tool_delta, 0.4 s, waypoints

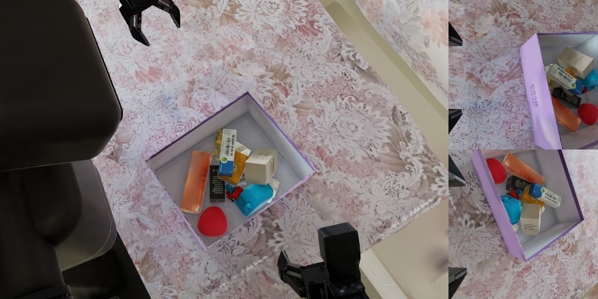R 150 725 67, -13 79 60, 98 1 20, 88. L -138 732 534, 36 87 -32, -86 19 -47, 70. Camera 955, 0 94 34, 100 0 0

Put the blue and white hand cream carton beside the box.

R525487534529484456489 L528512538472485544501
